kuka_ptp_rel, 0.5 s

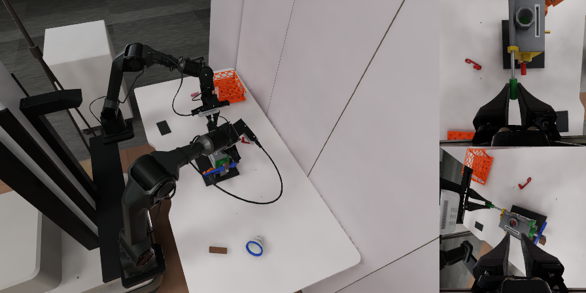R joints 23 105 -83 29 54 -9, 366 -50 198, 14 52 -84, 37 -82 -44, 21. L joints -16 116 -89 -20 61 83, 391 123 130, 2 -33 -94, -100 -2 -2, 14. Camera 134 -627 959, 22 58 -78, 93 -36 0

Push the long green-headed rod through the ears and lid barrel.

R: GRIP(20.9)
L: PTP_REL {A1 -2.09, A2 0.84, A3 -1.38, A4 0.38, A5 -0.18, A6 -2.32}
L: GRIP(0.0)
